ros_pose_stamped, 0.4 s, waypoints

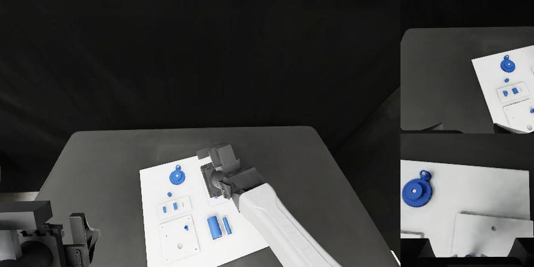R 488 -80 69, 49 17 -85, 33 -95 0, 33. L 341 243 228, 76 -2 -65, -3 -100 0, 74. Camera 269 -7 642, 63 -4 -77, -6 -100 1
right_pose: {position: {x: 0.4885, y: -0.0797, z: 0.0691}, orientation: {x: -0.950, y: -0.159, z: -0.266, w: 0.046}}
right_gripper: {position: 0.0334}
left_pose: {position: {x: 0.3406, y: 0.2433, z: 0.2275}, orientation: {x: 0.909, y: -0.015, z: 0.417, w: 0.005}}
left_gripper: {position: 0.0739}

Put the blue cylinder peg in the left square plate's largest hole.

right_pose: {position: {x: 0.4747, y: -0.0816, z: 0.0461}, orientation: {x: -0.956, y: -0.163, z: -0.240, w: 0.040}}
right_gripper: {position: 0.0328}
left_pose: {position: {x: 0.3409, y: 0.2433, z: 0.2276}, orientation: {x: 0.909, y: -0.015, z: 0.417, w: 0.005}}
left_gripper: {position: 0.0737}
